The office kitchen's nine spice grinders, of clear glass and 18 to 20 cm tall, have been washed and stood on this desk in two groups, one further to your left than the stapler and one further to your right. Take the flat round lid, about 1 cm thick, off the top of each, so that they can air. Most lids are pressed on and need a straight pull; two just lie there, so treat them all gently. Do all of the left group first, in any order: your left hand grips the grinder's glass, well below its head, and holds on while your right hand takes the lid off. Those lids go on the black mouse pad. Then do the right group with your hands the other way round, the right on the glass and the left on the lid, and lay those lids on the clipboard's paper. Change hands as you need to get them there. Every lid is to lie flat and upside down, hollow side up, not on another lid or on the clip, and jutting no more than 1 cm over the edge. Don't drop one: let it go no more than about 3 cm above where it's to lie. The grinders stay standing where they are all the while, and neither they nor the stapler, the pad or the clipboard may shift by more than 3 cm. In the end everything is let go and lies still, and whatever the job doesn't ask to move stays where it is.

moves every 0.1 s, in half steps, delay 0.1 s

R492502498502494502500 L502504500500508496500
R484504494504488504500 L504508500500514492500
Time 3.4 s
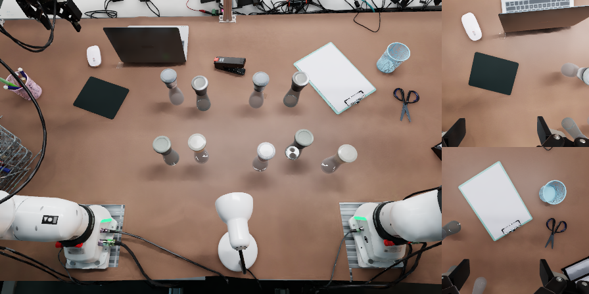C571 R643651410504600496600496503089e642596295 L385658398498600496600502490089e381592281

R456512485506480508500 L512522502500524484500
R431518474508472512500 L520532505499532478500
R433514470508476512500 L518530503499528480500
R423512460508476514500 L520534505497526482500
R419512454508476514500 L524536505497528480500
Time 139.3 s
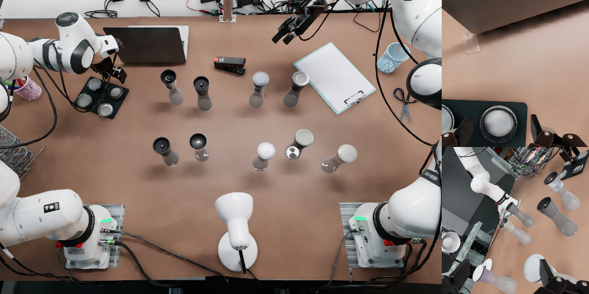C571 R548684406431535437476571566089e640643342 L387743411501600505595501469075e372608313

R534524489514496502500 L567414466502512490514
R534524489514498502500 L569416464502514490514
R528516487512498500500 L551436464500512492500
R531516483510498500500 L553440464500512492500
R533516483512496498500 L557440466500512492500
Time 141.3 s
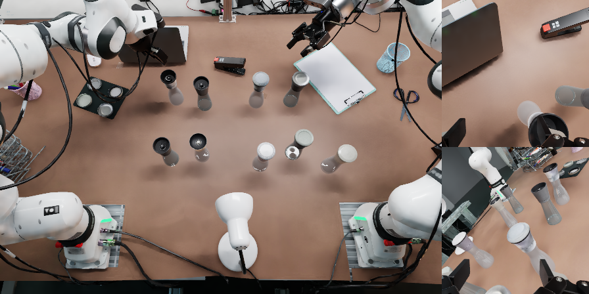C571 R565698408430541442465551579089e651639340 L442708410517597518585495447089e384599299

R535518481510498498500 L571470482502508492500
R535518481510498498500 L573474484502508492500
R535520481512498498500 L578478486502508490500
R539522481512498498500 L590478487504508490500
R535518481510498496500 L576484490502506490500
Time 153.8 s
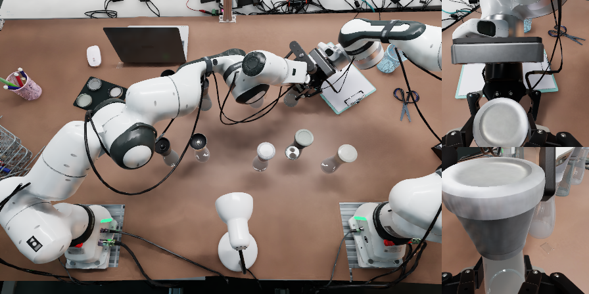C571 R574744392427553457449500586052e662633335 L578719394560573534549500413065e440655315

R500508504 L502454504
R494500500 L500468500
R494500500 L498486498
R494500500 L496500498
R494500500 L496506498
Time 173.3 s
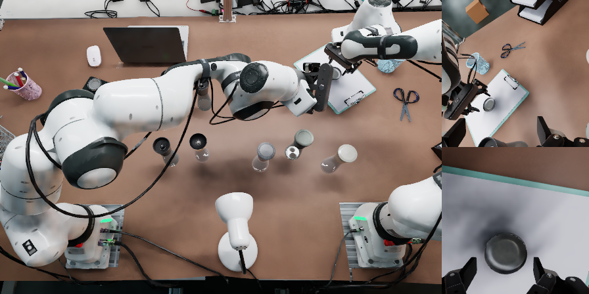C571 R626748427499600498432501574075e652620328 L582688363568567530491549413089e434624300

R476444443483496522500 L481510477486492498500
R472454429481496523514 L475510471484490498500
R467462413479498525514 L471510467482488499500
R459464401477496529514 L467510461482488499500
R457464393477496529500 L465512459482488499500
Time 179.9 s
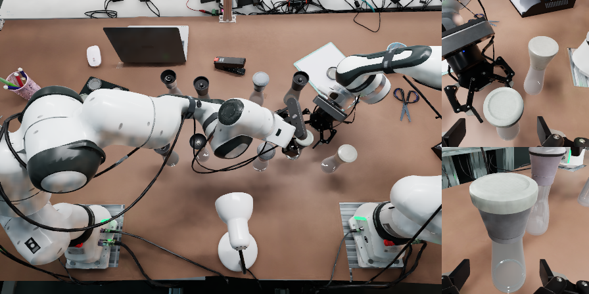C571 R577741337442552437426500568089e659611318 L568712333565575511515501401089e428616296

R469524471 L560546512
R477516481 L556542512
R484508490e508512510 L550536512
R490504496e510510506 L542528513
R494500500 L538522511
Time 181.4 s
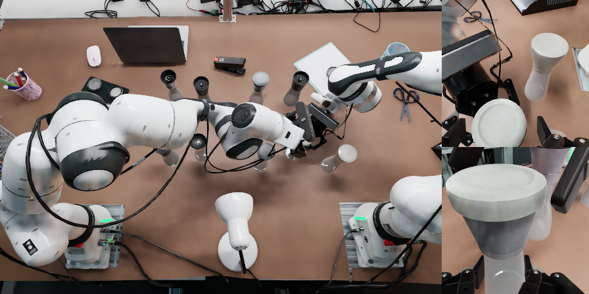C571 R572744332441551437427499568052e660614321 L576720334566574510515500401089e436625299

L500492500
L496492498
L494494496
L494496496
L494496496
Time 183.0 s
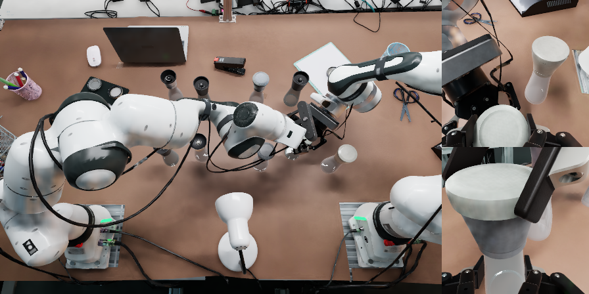C571 R572744332442551437427500568052e660614321 L577720334566574510515500401065e436626299

L494500500
R504504502 L496498500
R504508502 L496498502
R504508502 L496496502
R504508502 L498492502
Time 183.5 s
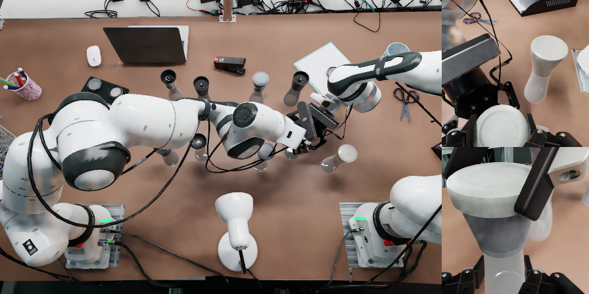C571 R571744332442551437427500568052e660614321 L577720334566574510515500401065e436625299

R504508502 L498490502
R504508502 L498486504
R504508502e510508506 L500482504
R504508502e512510506 L500478504
R506508502 L502470504
R506508502 L504466504
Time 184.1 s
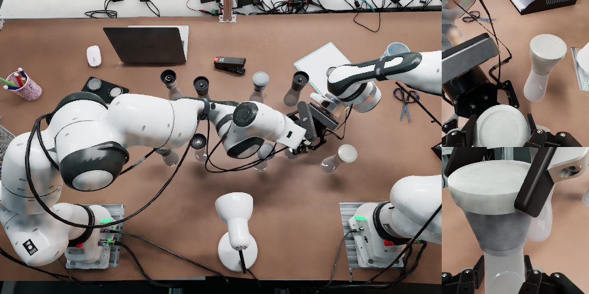C571 R571744332442551437427500568052e660614321 L576719334565575510514500401065e435624298

R506508502 L504470504
R506508502 L502478504
R504508502 L504484504
R502508500 L508488504
R500508500 L510488504
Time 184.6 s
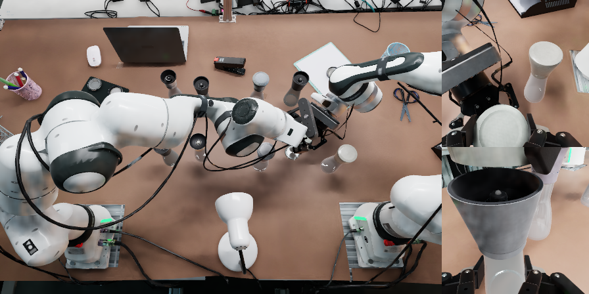C571 R572744332441551437427500569052e662614321 L575714334565575510514501401065e433621297

R500508498 L512486504
R500508498 L512488504
R500508498 L514492504
R500508498 L514496502
R500508498 L514498502
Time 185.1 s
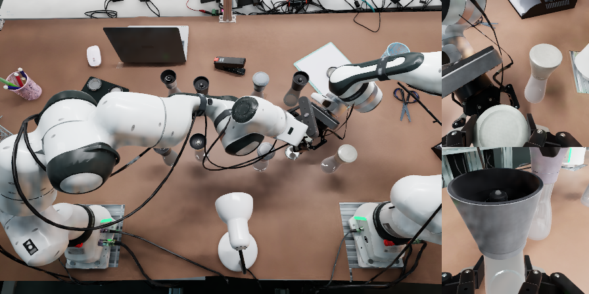C571 R572744332441551437427500569052e662614321 L575712334565576511515501401065e433620297

R500508500 L514498502
R500508498 L514498502
R500508498 L514498502
R500508500 L514498502
R500508498 L514498502
R500508500 L514500504
R500508498 L512502504
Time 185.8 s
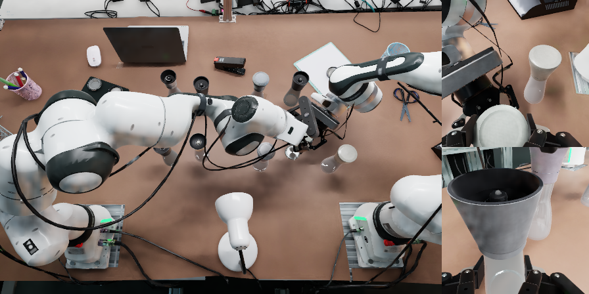C571 R572744332441551437427500569052e662614321 L575711334565575510515501401065e433620297

R500508498 L512504504
R500508498 L510506502
R500508498 L510506502
R500508498 L506504500
R500508498 L504502500
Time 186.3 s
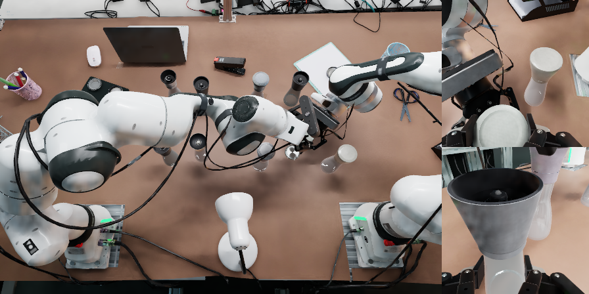C571 R572744332441551437427500569052e662614321 L576712334566575510515500401065e433621297

R500508498
R500508500
R500508498
R500508498
R500508498
R500508498
R500508498
R500508498
R500508498
R500508498502498500537 L498494500502502500490
R500508498502498500537 L498490500504504498490
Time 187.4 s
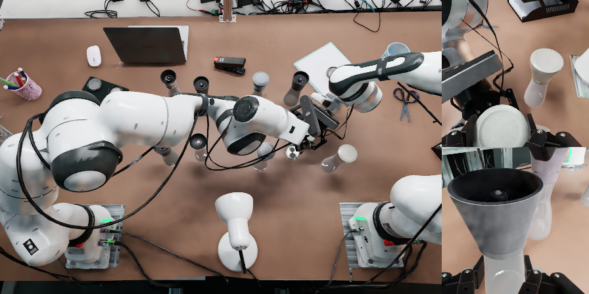C571 R572744332441551437427500569052e662615321 L577712334566574510515500401065e434622298

R514496514502498500538 L498486500504506498490
R523478525500498500530 L498482500506506498490
R533454539496498502517 L498476506510510498490
R542434551494498504506 L500470510516512498490
R543430549494498504500 L500468512516514498490
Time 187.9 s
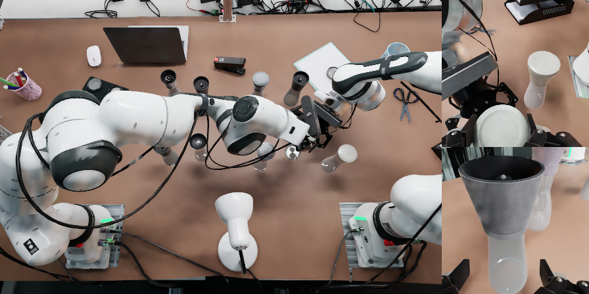C571 R576745337442553439427499569089e663615320 L578710334568573510512503401065e433622298

R543420549492498506500 L502464516522520497490
R543412547488496508500 L505462522528524495490
R533420535488494508500 L503468522526522495490
R531420537486494510500 L507474528530526495490
R527420535484496514500 L515476530534532493490
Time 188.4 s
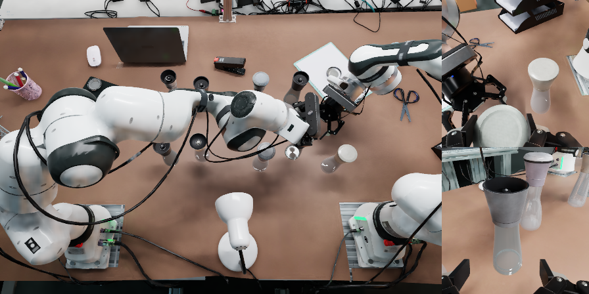C571 R585735347438547437428498569089e668615319 L580703338572569511499517401065e432622301

R523418537479496517500 L523480535538536491490
R521420539477496523500 L529484539540538489490
R515424538475496527500 L533492541540536487490
R511428538473498531500 L535494539542536487490
R509430538473498533500 L537496537542536487490
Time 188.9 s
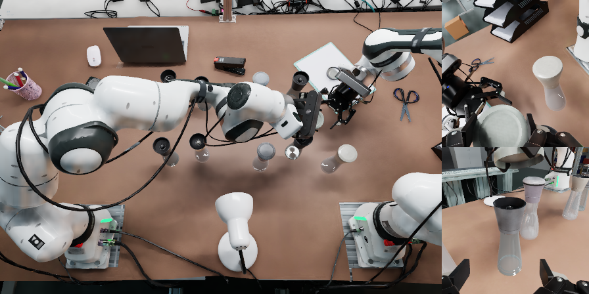C571 R591726353435537433428498569089e671618320 L582699343577563511481539410065e430625307

R507428536473498535500 L537496533542536487490
R507426536473498535500 L535496531542536485490
R505422536473498537500 L533496531543534483490
R505420534473498537500 L531498531543532483490
R503418536475500539500 L531502529545532481490
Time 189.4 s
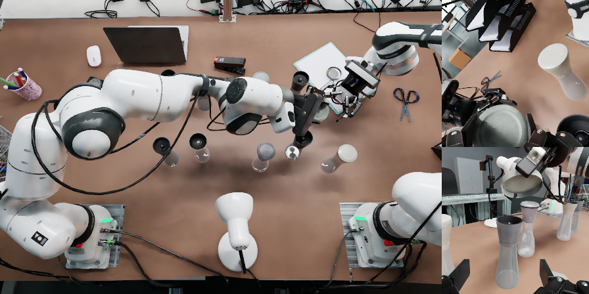C571 R596719358431517429428496569089e679628325 L586698349583555509466563430065e429634315

R501418536475500539500 L531502525545530481490
R499414538473502541500 L529502523545530479490
R497412538473502541500 L529502521545528479490
R495414536473502541500 L525502519543526479490
R495426530477502533500 L522502513533520483490
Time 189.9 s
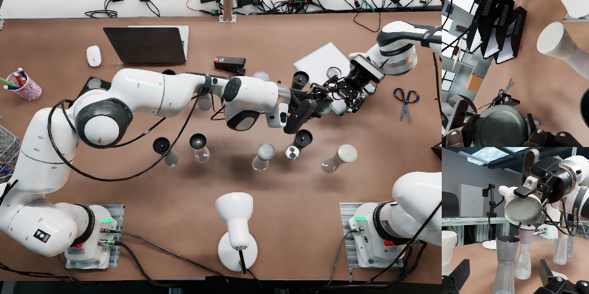C571 R598713361430496428429491570089e683639329 L590699354589545507462582458065e429646322

R491428526479500531500 L520502509528518485490
R489428522481500531500 L518498505528516485490
R489426520483500529500 L516496500526516487490
R486430516485500526500 L514496498522514489490
R482432511485500524500 L510496496518512491490
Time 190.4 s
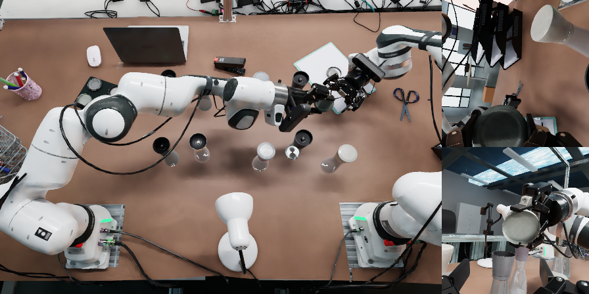C571 R598709363431481430431489571089e685647331 L592699357593537505465591477065e428657326

R480432507487500522500 L510498496516512492490
R482434505487500520500 L508498492514510494490
R486438506489498518500 L506498492510508496490
R488442506492498516500 L506500490506506496490
R490444508492500514500 L506498488504504498490
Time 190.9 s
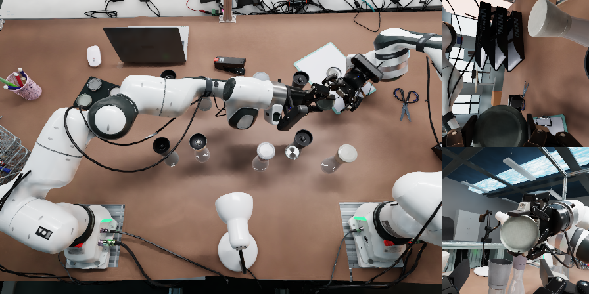C571 R597707363432475431431488572089e686649332 L593699358594533504468594485065e428662328

R490444508492500514500 L506498486
R490444508492500512500 L506498486
R492456506494500510500 L504498488
R494472504 L504500492
R496486502 L502502496
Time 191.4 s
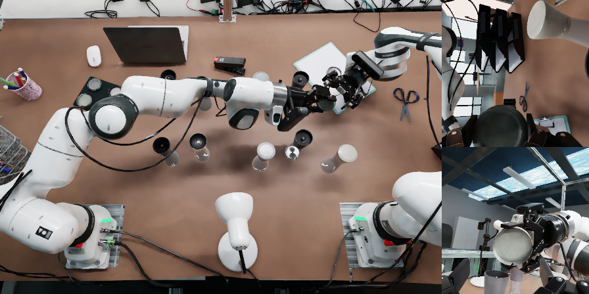C571 R595701363434468432432487572089e686649332 L593699356595532503468594488065e428663328

R498496502
hold
hold
hold
hold
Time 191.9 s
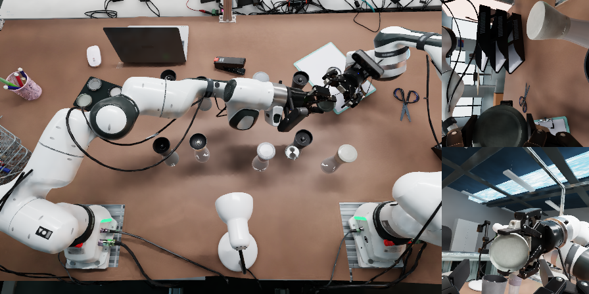C571 R595700364434467432432486572089e685649332 L593699356595532503468594487065e428664328

hold
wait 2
R490496492
R481490481
R467484469
R455480457
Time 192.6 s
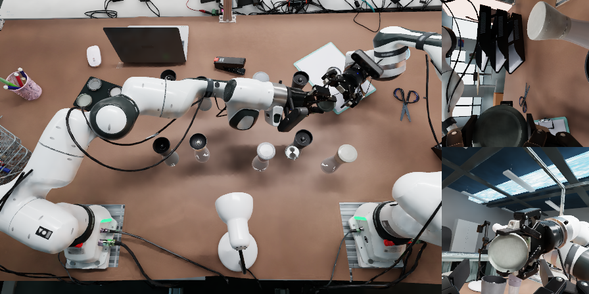C571 R594699363435467432432487572089e685648332 L593699356595532503468594487065e428664328

R451482454
R455484455
R467490465506502498500
R477494473506504500500
R485498482506504500500
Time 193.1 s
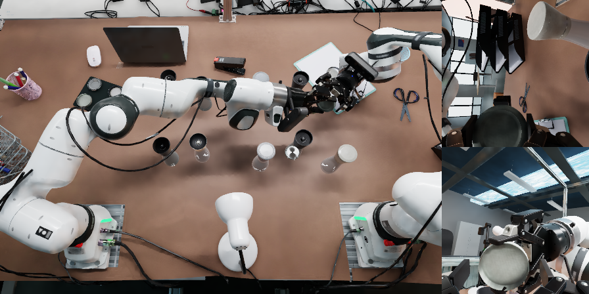C571 R587696357436467431430489571089e683644331 L593699356595532503468594487065e428664328

R488500488506506500500
R490502490506506502500
R492502492506506502500
R492502492506506502460
R494502492506506502460
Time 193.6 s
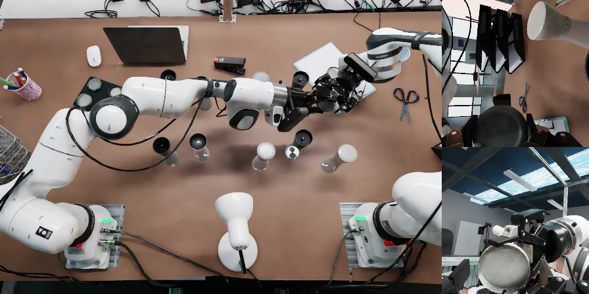C571 R587696357435468431430489571089e683642331 L593699356595532503468594487065e428664328

R496500492504504502460
R498496494502502502460
R498496498502502500460
R498498500502502500460
R496500500502500500460 L498504500
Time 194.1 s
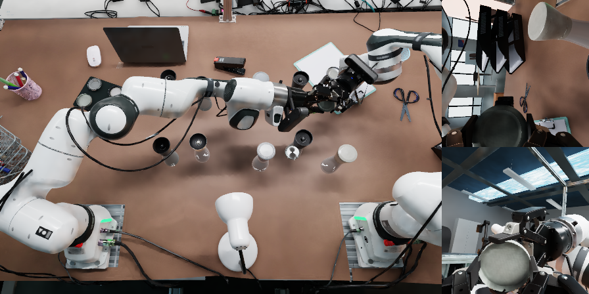C571 R586696356434468432432487572064e683641330 L594698356595532503468594488065e428664328

L498504500
L498504502
L498504500
L498504500
L498504500500500500525
L498504500498500500525
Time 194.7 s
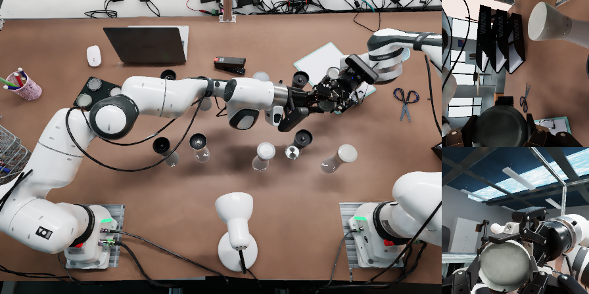C571 R586696356434469432432487572064e684641330 L594698356595532503468594488065e428664328

L498504500498500500525
L498504500500500500519
R506504500 L500500498502502500507
R510506500
R512506502 L500496498
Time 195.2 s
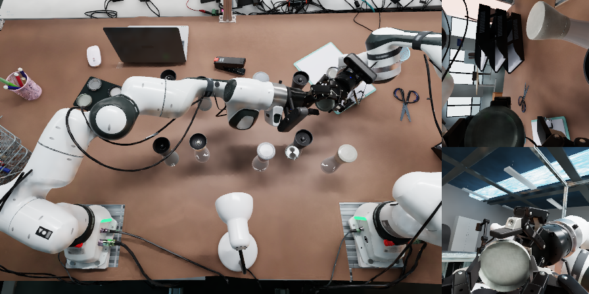C571 R585695355434469431432485572064e683641330 L593699356594533503468594487089e428664328

R510506502 L500496498
R508504500 L500496498
R506500500 L500496498
R504498500
R504496500
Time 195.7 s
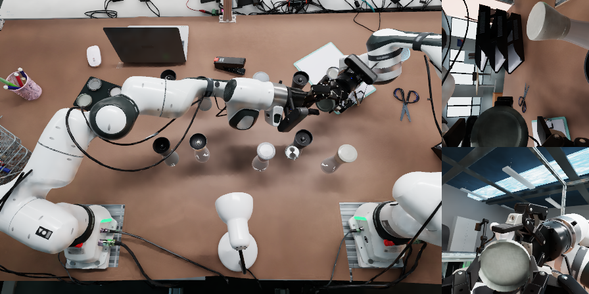C571 R586696356433469432432486572064e684641330 L593699356594533503468594487089e428663328

R518504517 L478492501
R533512533 L454488503
R548524551504500496490 L438482502498498500500
R558534562506500492490 L428476500496496502500
R560542570512500484490 L434480496492492506500
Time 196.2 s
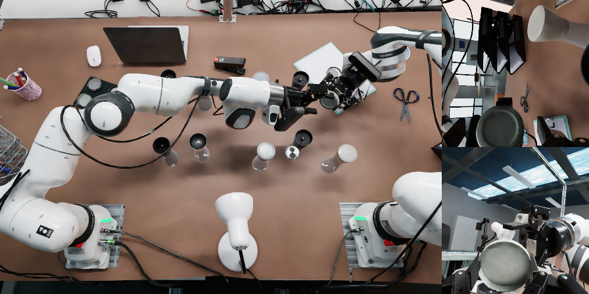C571 R590697359433471432433486572064e684642330 L590697356595531502469594488089e425661329

R560546572519502477490 L444484494488488508500
R546538559517500478490 L460486495488488508500
R544538559521502475490 L476486497484484508500
R546544559525502469490 L486484498482482507500
R535538545521502473490 L494486500486484506500
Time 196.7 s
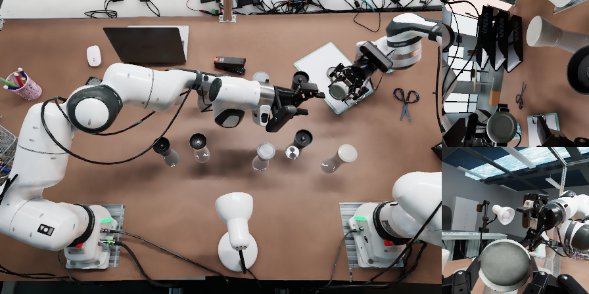C571 R602704371428489431433486573064e684642330 L582695355594535504466592480089e421648328

R537540547525504467490 L502484498486482506500
R539544549529504461490 L506480500484480506500
R544550555533504455490 L512480500482478505500
R548548559537506453490 L514476500480478505500
R550548560538506451490 L516474500480476505500
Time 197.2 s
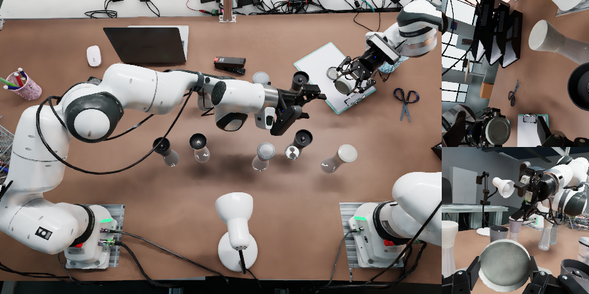C571 R609710380426511433433487573064e683639329 L583695353591540508464588470089e424641323

R552550560538504451490 L516476502480476505500
R552552558537504453490 L516478504482476505500
R552552558539502453490 L516476504482476505500
R554552556539502455490 L518474507482476505500
R556550554539500455490 L520472509482476505500
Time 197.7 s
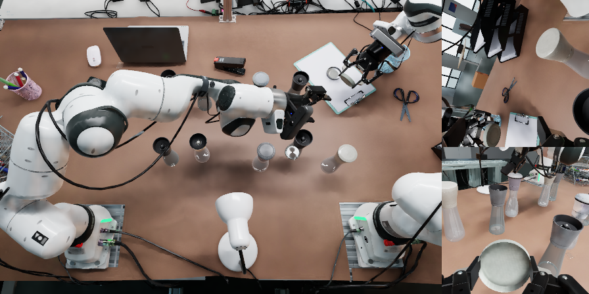C571 R618718391432546443432490573064e678630327 L586695350589545512464583457089e430635315

R559550550539500455490 L522470509482476505500
R559550546537498455490 L524468509480476505500
R561546544537498453490 L524468509480476505500
R561544544537498453490 L526466509482476503500
R563540544537498453490 L526466509482474503500
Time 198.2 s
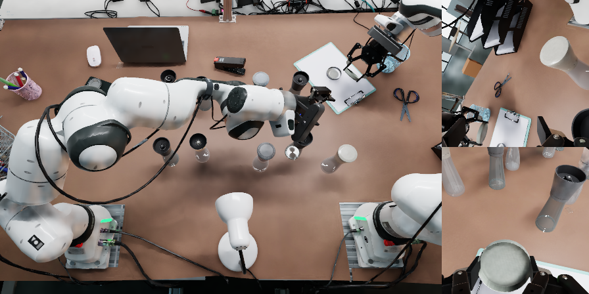C571 R627726403447574458431492572064e673623324 L589695348584552516465575444089e434631308

R565536542537498453490 L528466507482474503500
R565536540535500453490 L530466505480474503500
R565536540535500453490 L532462503480474503500
R563544538533500453490 L532462503480474501500
R561550536533500453490 L532462503480474501500
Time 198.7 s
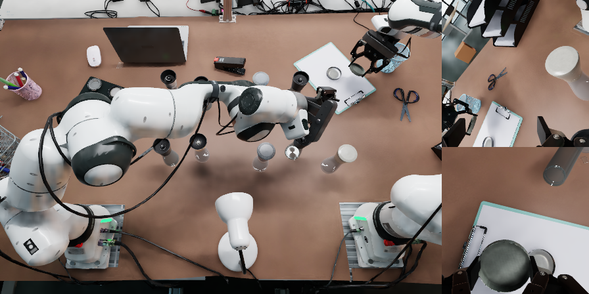C571 R638733413471593477428494569064e667617321 L592694347579558519468566432089e438629301

R551566530533502457490 L532462503480474501500
R541572521529502463490 L530464503480476501500
R530560509521502473490 L526464505486480500500
R520552503515502480490 L524466507490484498500
R514544502512502484490 L522470509492486498500
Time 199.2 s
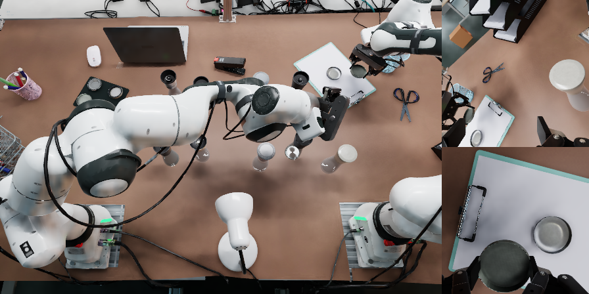C571 R646745419493600494427499568064e663616322 L595693345574564521473556422089e441630296

R512542504510502488490 L520472509492486496500
R508542502508502490490 L520472509492488496500
R504534502506502494490 L520474507494490496500
R502534504506502496490 L520474507496490496500
R500532506 L520474507496490494500
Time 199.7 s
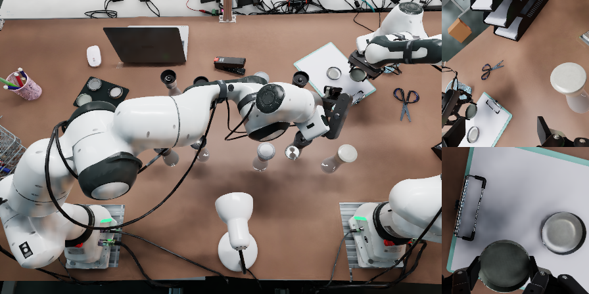C571 R647751419499600498427501568064e661616323 L595692345572566521475553419089e442630295

R500534506 L520474507496490494500
R498536506 L518478505496492496500
R498536506 L514488502496494498500
R498534506 L510496504
R498526506 L506504506
